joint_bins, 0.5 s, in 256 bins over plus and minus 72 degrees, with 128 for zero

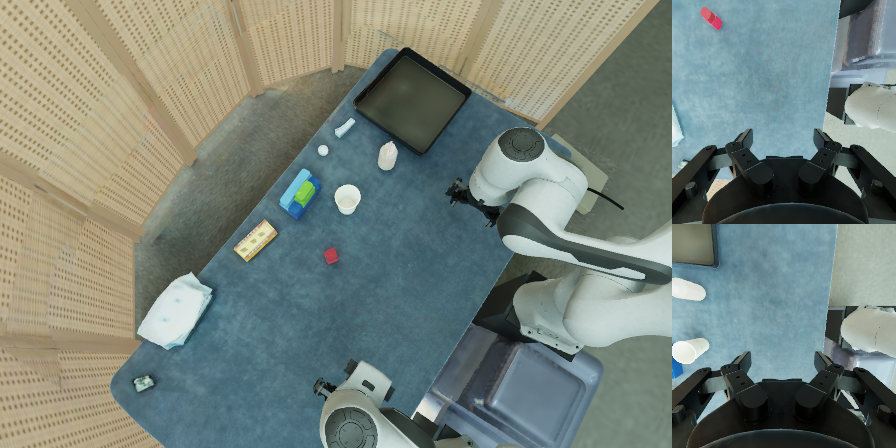R joints 0 -40 -1 -154 -1 112 44, 318 -259 287, -5 0 -100, -100 0 5, 85. L joints 0 -42 1 -153 -1 112 45, 329 247 308, 1 -3 -100, -100 -1 -1, 85. Camera 398 184 1262, 16 -24 -96, -82 -57 0

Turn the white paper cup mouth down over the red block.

125 161 135 146 131 139 163 255 118 151 136 134 103 145 138 255
